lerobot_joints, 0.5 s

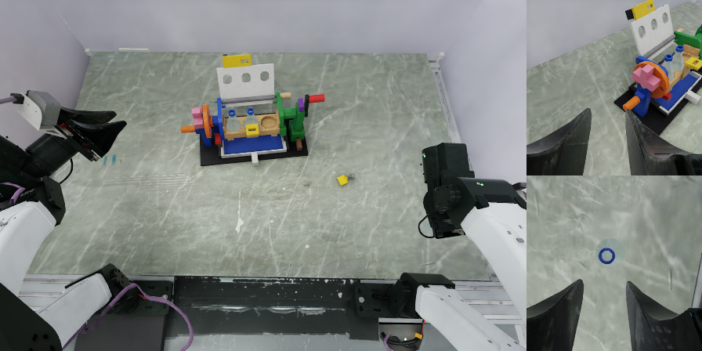R joints -1 62 38 -56 42 79, 170 -398 98, 11 -67 -73, -99 -11 -4, 40. L joints 28 67 29 38 66 1, 330 304 232, 79 -61 0, -61 -79 0, 32. Camera 1 -1 720, 39 1 -92, 1 -100 0
{"right_j1.pos": -1.1, "right_j2.pos": 62.0, "right_j3.pos": 37.5, "right_j4.pos": -56.4, "right_j5.pos": 42.4, "right_j6.pos": 78.6, "right_grip.pos": 44, "left_j1.pos": 27.8, "left_j2.pos": 67.5, "left_j3.pos": 28.6, "left_j4.pos": 37.9, "left_j5.pos": 65.6, "left_j6.pos": 1.1, "left_grip.pos": 35}

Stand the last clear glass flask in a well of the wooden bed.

{"right_j1.pos": -2.2, "right_j2.pos": 62.7, "right_j3.pos": 37.4, "right_j4.pos": -54.9, "right_j5.pos": 44.7, "right_j6.pos": 75.3, "right_grip.pos": 44, "left_j1.pos": 27.8, "left_j2.pos": 67.5, "left_j3.pos": 28.6, "left_j4.pos": 37.9, "left_j5.pos": 65.6, "left_j6.pos": 1.1, "left_grip.pos": 35}
